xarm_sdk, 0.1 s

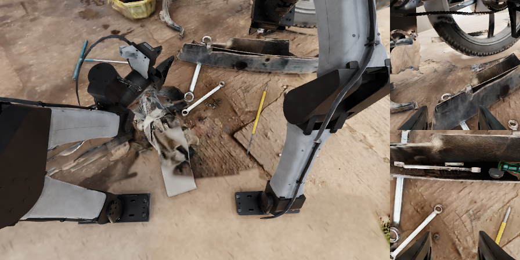R 485 -206 244, 34 5 -94, -10 -99 -8, 40. L 412 71 230, 77 -64 5, -63 -76 -16, 42. Camera 55 1 598, 33 -3 -94, -3 -100 2
right.set_servo_cartesian([485.0, -206.0, 243.9, -174.9, -19.7, -7.4])
right.set_gripper_position(349)
left.set_servo_cartesian([412.4, 71.0, 229.8, -71.7, -80.3, -148.0])
left.set_gripper_position(367)

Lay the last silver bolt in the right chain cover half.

right.set_servo_cartesian([485.9, -206.2, 244.9, -174.5, -19.9, -7.7])
right.set_gripper_position(357)
left.set_servo_cartesian([412.5, 71.0, 229.8, -71.7, -80.3, -148.0])
left.set_gripper_position(368)
